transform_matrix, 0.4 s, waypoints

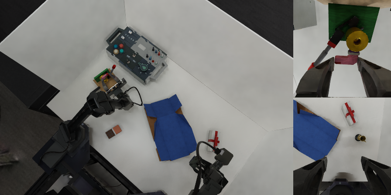R 298 -290 346, 26 0 -97, 2 -100 1, 67. L 350 370 130, 21 98 0, -98 21 -3, 44. Camera 205 -39 1269, 17 13 -98, 64 -77 1
right matrix: 0.965 0.021 0.260 0.298 0.023 -1.000 -0.004 -0.290 0.259 0.010 -0.966 0.346; gripper: 0.067
left matrix: 0.030 -0.978 0.206 0.350 -0.008 0.206 0.979 0.370 -1.000 -0.031 -0.001 0.130; gripper: 0.044

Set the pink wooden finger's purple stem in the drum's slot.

right matrix: 0.966 0.020 0.260 0.298 0.022 -1.000 -0.003 -0.290 0.259 0.009 -0.966 0.346
left matrix: 0.030 -0.978 0.206 0.350 -0.008 0.206 0.979 0.370 -1.000 -0.031 -0.001 0.129; gripper: 0.056
